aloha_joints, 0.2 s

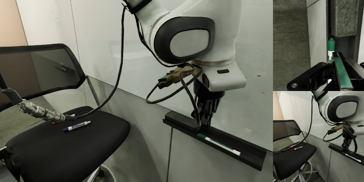R joints -16 33 -13 -111 26 155 54, 591 -328 53, 23 -5 -97, 95 -22 24, 6. Camera 168 -373 310, 75 54 -37, 58 -81 -1
[-0.279, 0.570, -0.235, -1.940, 0.446, 2.702, 0.947, 0.07]

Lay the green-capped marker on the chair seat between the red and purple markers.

[-0.310, 0.636, -0.232, -1.860, 0.429, 2.650, 0.914, 0.08]
